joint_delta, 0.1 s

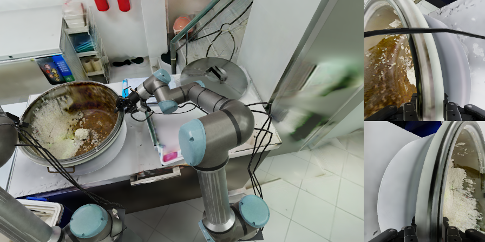R joints 112 -63 94 -136 -41 20, 502 250 198, -12 76 -64, -9 63 77, 38. L joints 134 -57 71 -72 -126 46, 435 693 198, 10 -72 -69, -11 68 -72, 38. Camera -171 -18 1081, 56 -4 -82, -6 -100 1

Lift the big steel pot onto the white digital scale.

R501488492509505500463 L499491493512496499462
